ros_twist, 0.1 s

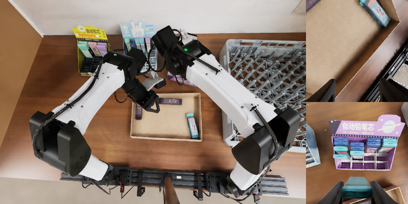R 417 -40 218, 60 -15 -79, -28 -96 -3, 30. L 254 64 161, -22 -46 -86, -57 -66 49, 44. Camera 40 10 750, 37 9 -93, 5 -100 -7

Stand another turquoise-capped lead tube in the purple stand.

right_twist: {linear: {x: -0.001, y: -0.004, z: 0.002}, angular: {x: -0.03, y: 0.02, z: 0.01}}
right_gripper: {position: 0.020}
left_twist: {linear: {x: -0.020, y: 0.017, z: -0.023}, angular: {x: 0.08, y: -0.31, z: -0.65}}
left_gripper: {position: 0.043}
